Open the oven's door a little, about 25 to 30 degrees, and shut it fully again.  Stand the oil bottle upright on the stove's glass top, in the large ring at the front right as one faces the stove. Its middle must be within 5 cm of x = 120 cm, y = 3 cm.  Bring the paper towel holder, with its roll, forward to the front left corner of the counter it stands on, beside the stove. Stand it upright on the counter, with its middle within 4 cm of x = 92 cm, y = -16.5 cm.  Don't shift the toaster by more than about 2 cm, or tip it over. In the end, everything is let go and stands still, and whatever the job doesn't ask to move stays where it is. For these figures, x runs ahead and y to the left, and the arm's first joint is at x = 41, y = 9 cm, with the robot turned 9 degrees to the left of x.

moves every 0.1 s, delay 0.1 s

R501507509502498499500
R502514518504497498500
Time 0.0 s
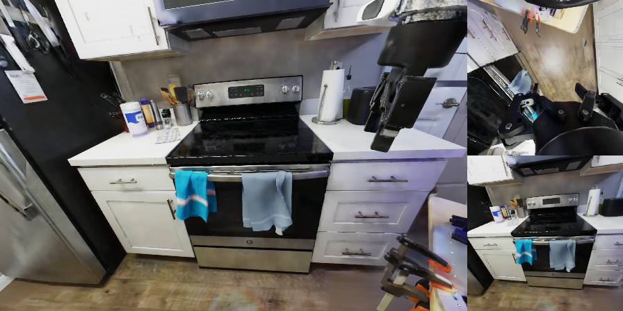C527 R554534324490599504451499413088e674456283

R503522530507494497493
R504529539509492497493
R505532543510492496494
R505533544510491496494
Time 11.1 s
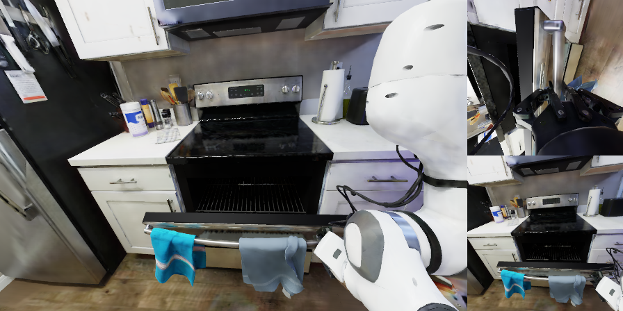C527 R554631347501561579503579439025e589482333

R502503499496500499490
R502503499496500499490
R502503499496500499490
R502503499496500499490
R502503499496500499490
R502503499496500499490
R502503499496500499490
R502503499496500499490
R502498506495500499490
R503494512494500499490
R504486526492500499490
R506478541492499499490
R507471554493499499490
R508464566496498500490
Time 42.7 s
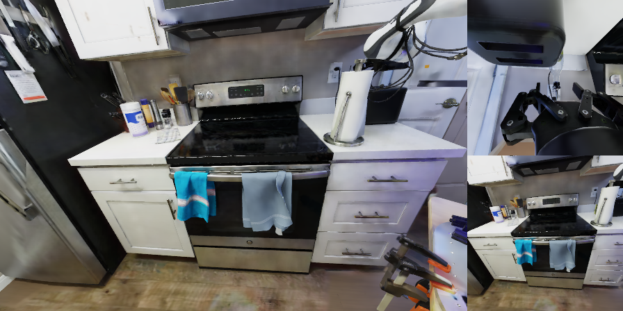C527 R670518513506562578400503506079e648464352

R490500503498498504500
R491501502499498503500
R494501502
R497502501
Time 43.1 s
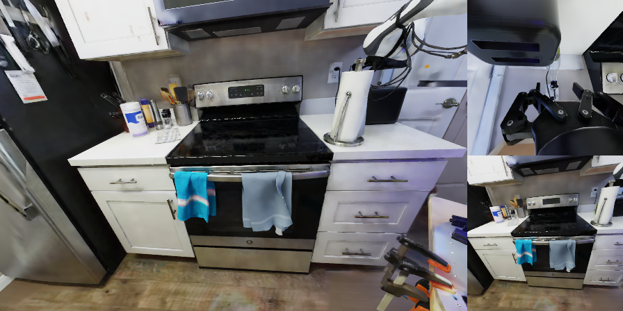C527 R667518514503563577400500504079e648464353

hold
hold
hold
hold
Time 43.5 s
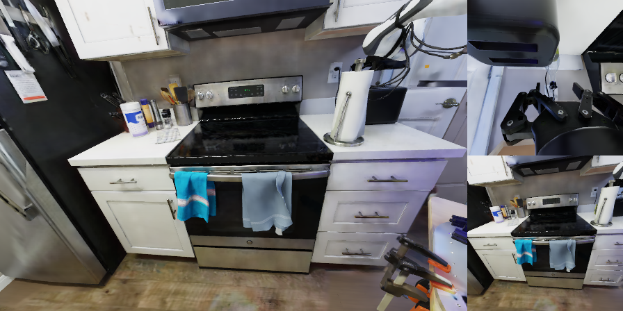C527 R667519514503564577400500504079e648465354

hold
R500504508
R500509517
R499516529500500500495
R499521537500501500495
R500519536
R500517534501501500495
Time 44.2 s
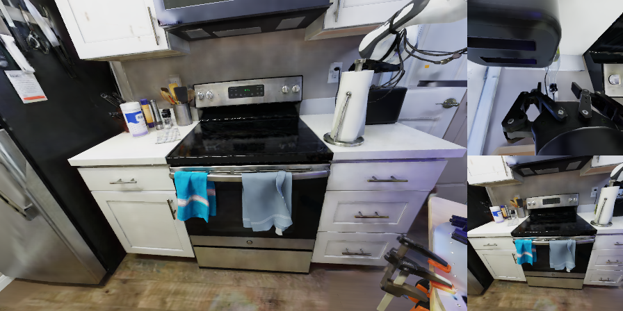C527 R666524521502564577400501503074e648469359

R501514530501501501495
R501510526
R501507522
R500505518500502501495
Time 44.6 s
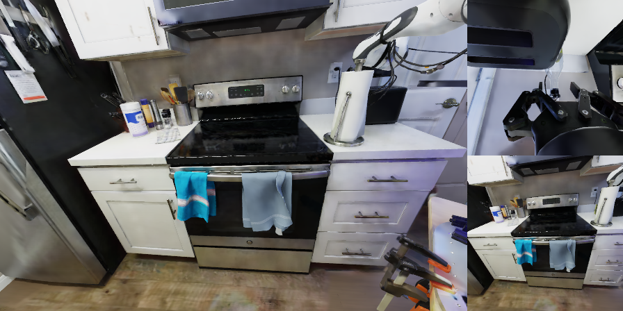C527 R667528527503564577400501502069e648475365

R499505516500502501495
R499504514
R500505513
R501505512
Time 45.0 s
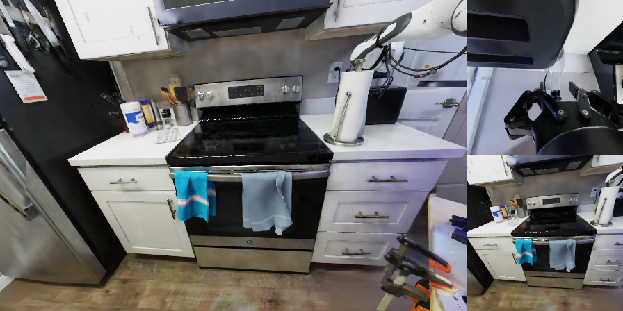C527 R666530532502564577400501502064e648479369

R502505511
R502504509
R501502506
R501501504
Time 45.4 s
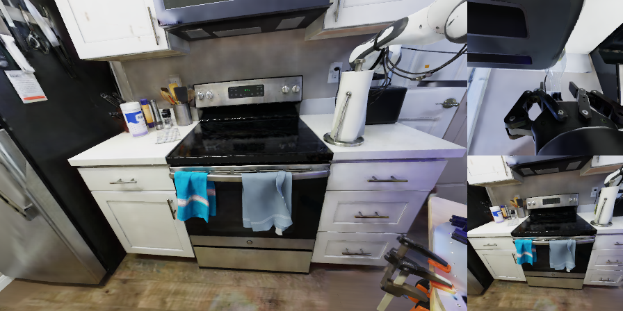C527 R667531534502564577400501502064e649482371

R500500502
hold
hold
R501501502500502501487
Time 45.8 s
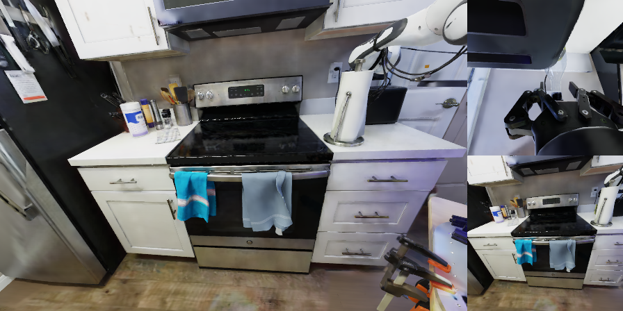C527 R667531534502563577400500503064e649483372

R501501503500502500487
R501502503500501499460
R501501502500501499460
R500501501500500499460
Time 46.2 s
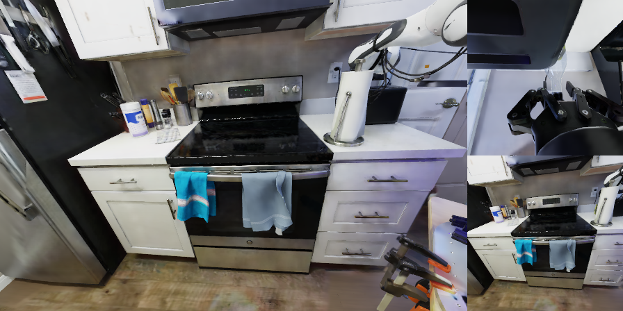C527 R667531535502563577400499504041e649483372

R500500500500500499460
R500500500500500499465
R500500500500500499466
R501500500500500499466
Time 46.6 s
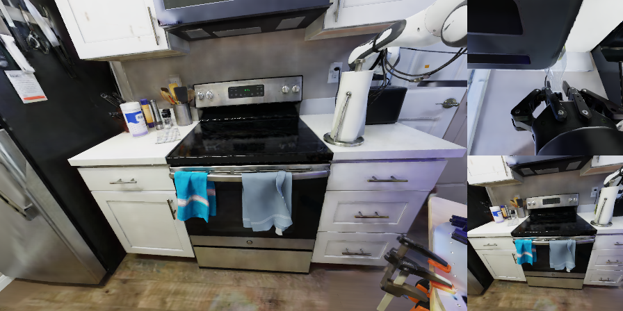C527 R667531535502563577400499504035e649483372

hold
hold
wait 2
R495493501500499499490
R489485503500498500490
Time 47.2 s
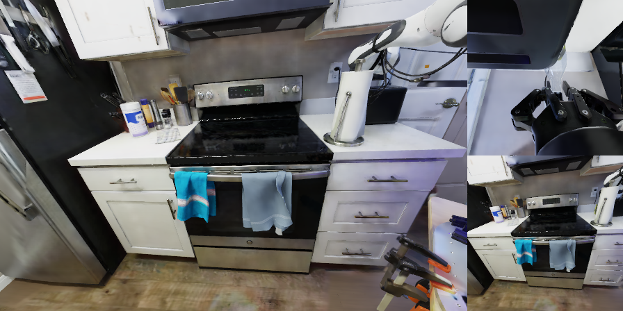C527 R667531535503563577400500504035e648483372

R476482499500493500490
R464478496500488501490
R462475483501486501490
R464471469502486501490
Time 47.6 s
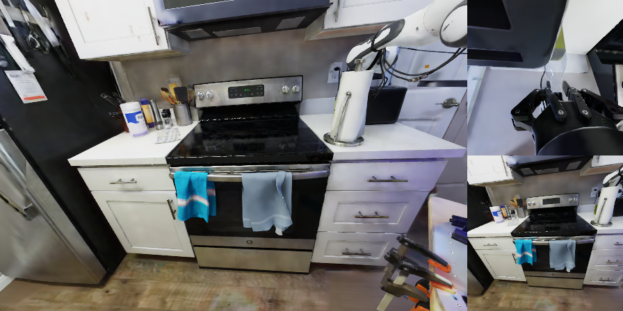C527 R660531535498565576400501497035e648482371

R475470465502488501490
R481468454502490501490
R484467446502491501490
R485469447503492501490
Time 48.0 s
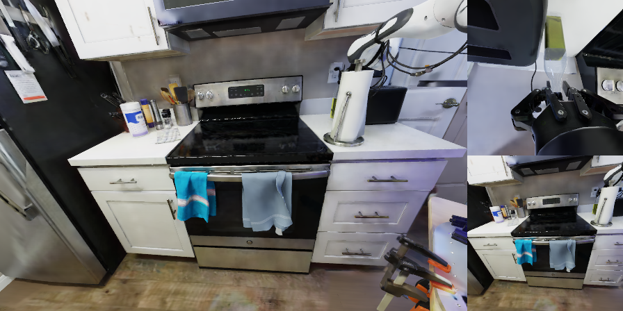C527 R655528529491566575401500488035e650476366

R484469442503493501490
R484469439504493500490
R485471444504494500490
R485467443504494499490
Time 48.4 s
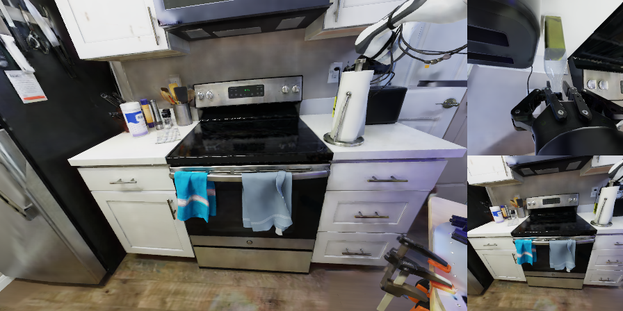C527 R653522518486565575402499483029e651467356

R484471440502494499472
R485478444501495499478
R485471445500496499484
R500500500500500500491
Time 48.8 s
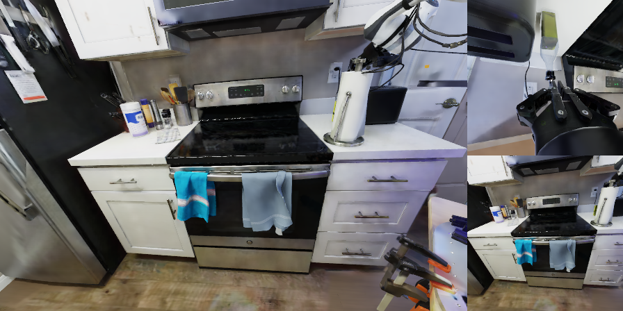C527 R651514509484563576402499480006e650460347

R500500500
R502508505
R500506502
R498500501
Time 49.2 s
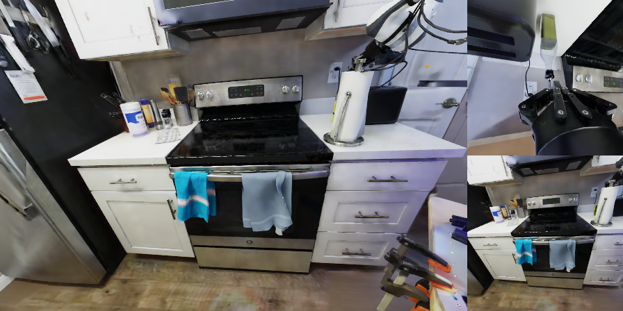C527 R651514507484564575402499480000e650459345

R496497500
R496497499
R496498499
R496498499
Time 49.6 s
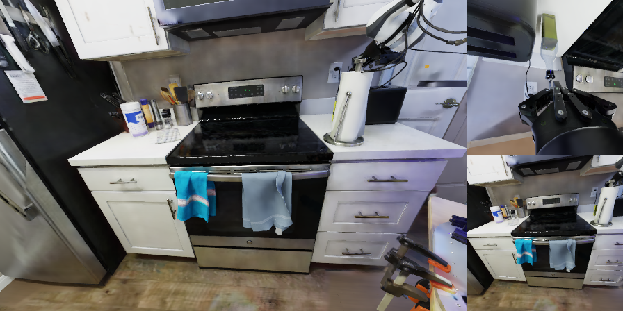C527 R651513508484564576402499480000e650459346

R496498499
R497498499501499500540
R498499499501500500540
R500499499501500500540
R501499499501500500540
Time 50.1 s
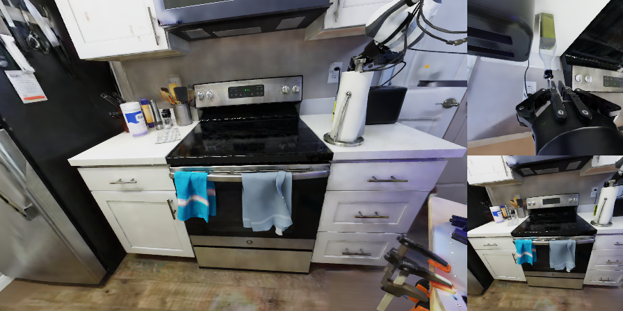C527 R650513508483563576402499480022e650459346

R502499499501500500540
R501500499501500499533
R501500498500500499524
R500501498500500499515
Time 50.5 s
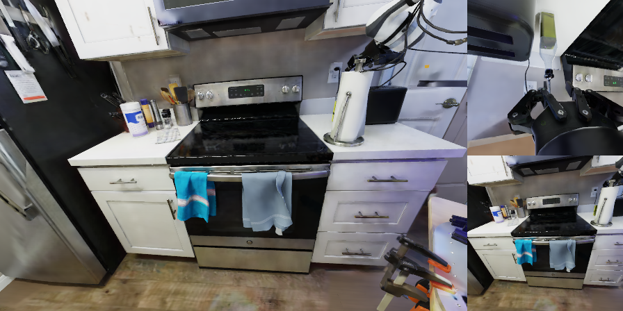C527 R651513508484563576402499480059e650459346

R499501498500500499506
R499501498
R499501498
R499502498
R500501498
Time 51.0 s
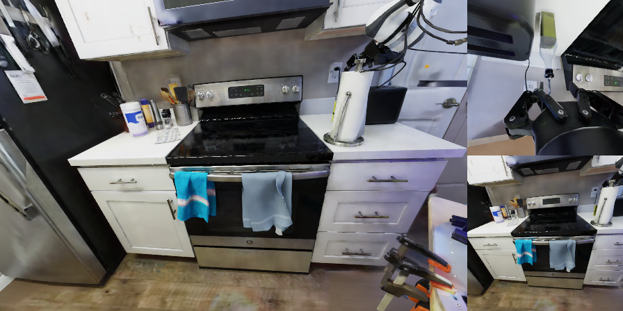C527 R650513508484563576402499480065e650459346

R501501498
R501500498
R502500498
R503509503500498500500
R505520508500497500500
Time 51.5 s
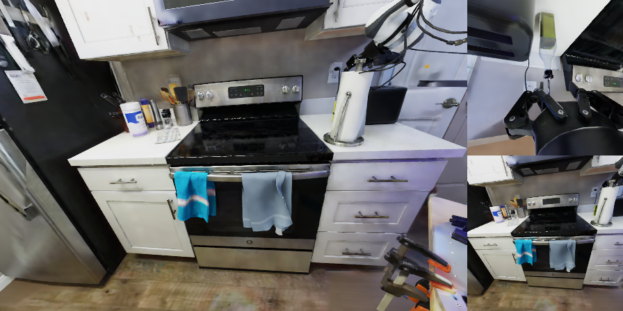C527 R650513508484563576402500480065e650459346

R506530513500495500500
R507535518500495501500
R505530520500496502500
R502524523501497502500
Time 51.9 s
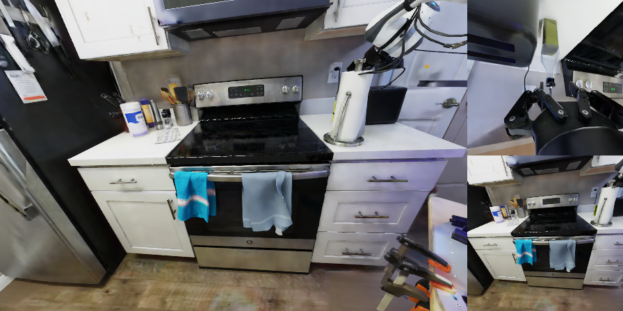C527 R652522508482565574403501476065e651461348

R500517525502497503500
R498513525503497503500
R499509524503498503500
R499508523503499503500
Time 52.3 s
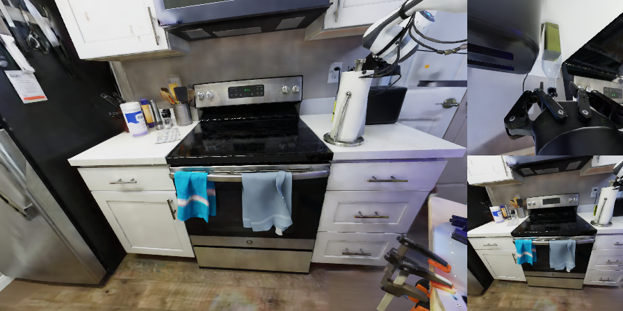C527 R652527510481565573404502473065e652463351

R498506522502500503500
R498506522502500503500
R498506522502500503500
R497506522502500503500
